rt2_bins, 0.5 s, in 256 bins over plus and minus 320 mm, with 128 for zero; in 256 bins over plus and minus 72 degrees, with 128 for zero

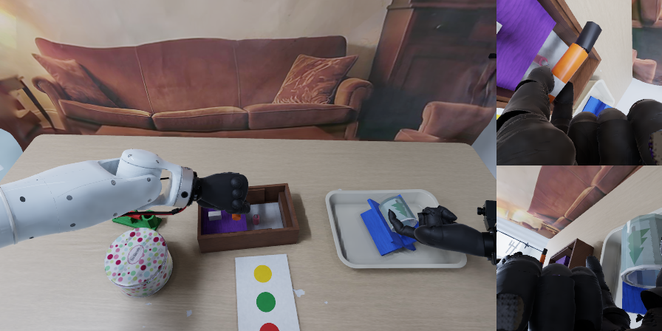R 464 -385 154, 90 9 -42, 12 -99 3, 68, tips -16 -107 197, -10 -192 202, -6 -136 119, 4 -134 105, 26 -135 103. L 497 13 121, 22 -11 -97, 1 -99 11, 15, tips 21 139 188, 21 166 184, -1 143 106, 14 142 90, 39 133 86. Camera 89 -14 686, 69 0 -73, -1 -100 -1

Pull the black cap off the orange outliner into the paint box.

0 151 133 138 178 156 93 159 136 120 126 134 137 124 128 128 128 128 128 128 128 128 128 125 136 136 90 80 105 255 128 128 128 128 128 128 128 128 128 128 128 128 128 128 128
